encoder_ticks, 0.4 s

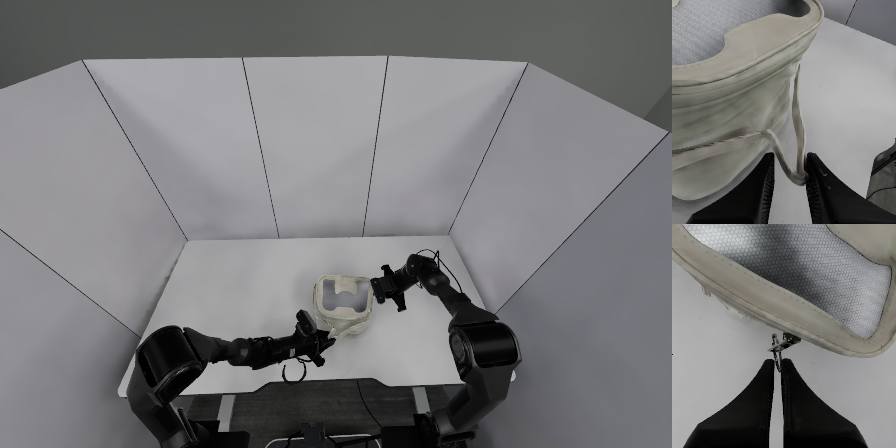R joints 6 98 -66 20 53 -111, 343 -208 128, 15 31 -94, 94 24 23, 4. L joints -47 102 -33 28 -38 -25, 227 -35 91, 34 -80 -50, -85 -49 20, 21. Camera -89 -34 904, 70 -3 -71, -3 -100 1
2115,3166,1292,2277,2656,783,4,1508,3212,1676,2364,1621,1767,21

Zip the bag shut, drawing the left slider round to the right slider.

2100,3185,1264,2278,2634,769,0,1508,3212,1676,2364,1621,1767,8
